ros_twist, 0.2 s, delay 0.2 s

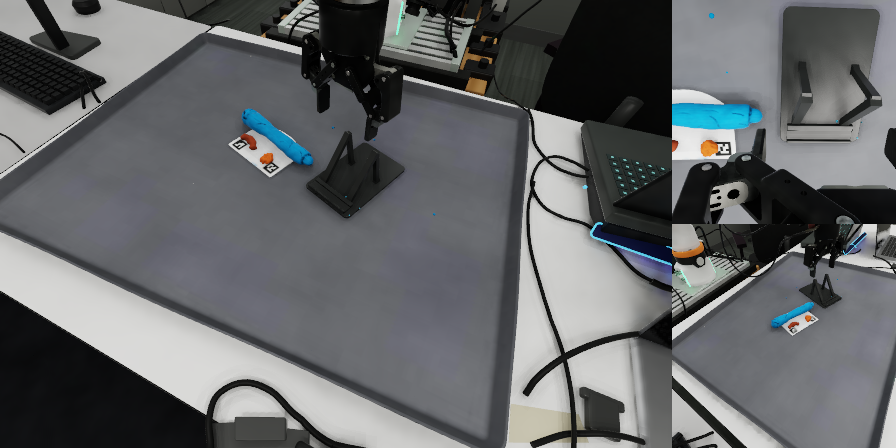R 547 159 109, 3 1 -100, 31 95 2, 88. Camera 903 304 414, -52 -23 -83, -43 90 2

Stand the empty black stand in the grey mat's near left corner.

twist: {linear: {x: -0.004, y: 0.021, z: 0.008}, angular: {x: 0.01, y: 0.02, z: -0.02}}
gripper: {position: 0.088}
